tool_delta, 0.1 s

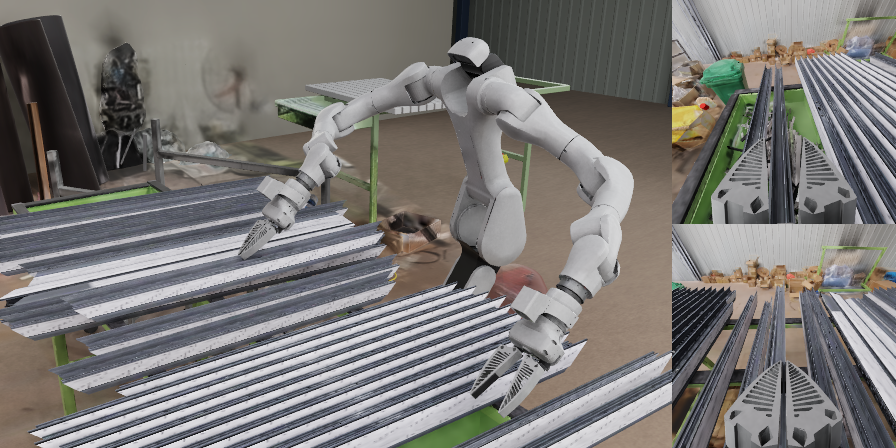R -246 702 1694, -63 66 -41, -54 0 84, 4. L 283 729 1062, -63 65 -42, -51 6 86, 63. Camera 955, 0 34 94, 100 0 0

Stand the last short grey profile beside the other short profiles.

R465489524501498500496 L500500500500500500501
